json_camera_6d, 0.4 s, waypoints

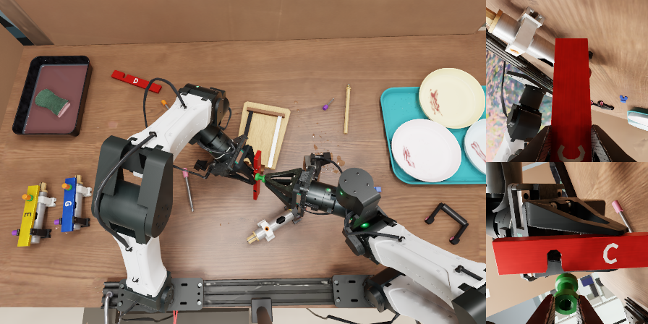R 59 41 651, -91 -26 33, 9 65 75, 16. L 25 35 706, 67 63 39, 36 -74 57, 26. Camera 795, -3 -32 -95
{"right": {"position": [0.059, 0.041, 0.651], "rotation": [0.405, -0.713, 0.572, 0.087, 0.653, 0.752], "gripper": 0.016}, "left": {"position": [0.025, 0.035, 0.706], "rotation": [-0.651, 0.240, 0.720, 0.361, -0.737, 0.572], "gripper": 0.026}}

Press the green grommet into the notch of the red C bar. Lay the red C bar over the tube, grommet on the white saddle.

{"right": {"position": [0.056, 0.042, 0.643], "rotation": [0.370, -0.727, 0.578, 0.085, 0.646, 0.758], "gripper": 0.000}, "left": {"position": [0.042, 0.039, 0.706], "rotation": [-0.595, 0.278, 0.754, 0.380, -0.729, 0.569], "gripper": 0.000}}
